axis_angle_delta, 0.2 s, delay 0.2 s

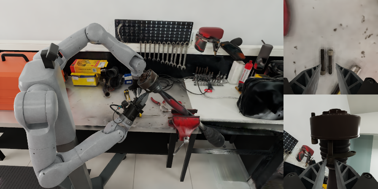R 449 -89 290, 76 27 59, 7 -94 33, 12. L 484 231 50, 0 0 -100, -92 -39 0, 25. Camera 210 -761 808, 24 77 -59, 95 -30 0

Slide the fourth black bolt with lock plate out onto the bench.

right position: 0.9 -0.3 -0.9; rotation: -0.18 -0.44 -0.88 0.1; gripper: 0.0
left position: 0.1 1.5 2.3; rotation: -0.30 0.35 0.89 0.3; gripper: 6.4
